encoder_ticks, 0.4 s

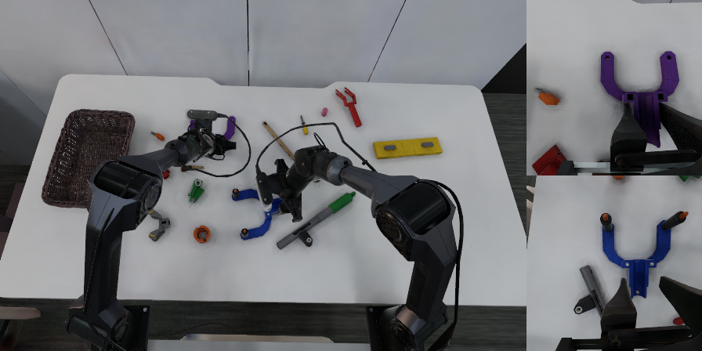R joints 33 118 -71 17 43 -84, 299 -50 55, -7 26 -96, 97 24 0, 56. L joints -22 132 -82 33 17 -49, 491 144 18, 50 -3 -86, -4 -100 1, 46. Camera -9 15 903, 41 -3 -91, -1 -100 3
2418,3387,1236,2243,2540,1096,56,1795,3552,1118,2427,2240,1485,46

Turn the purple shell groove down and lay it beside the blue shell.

2418,3387,1236,2243,2540,1096,57,1793,3533,1119,2401,2255,1511,0
